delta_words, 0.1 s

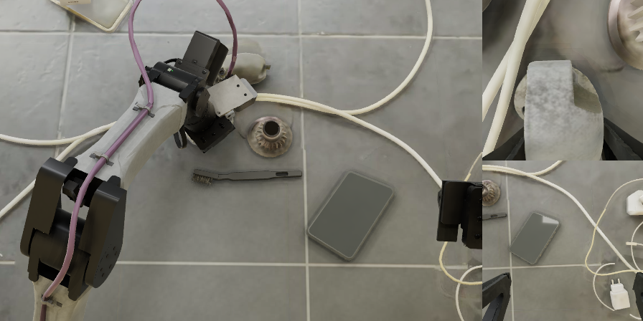R 288 637 157, 3 89 46, 100 -1 -5, 90. L -53 919 360, 18 97 14, 60 0 -80, 43. Camera 949, 0 95 31, 100 0 0

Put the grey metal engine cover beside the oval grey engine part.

R right 0 L down 1 tipaway 0 close 43
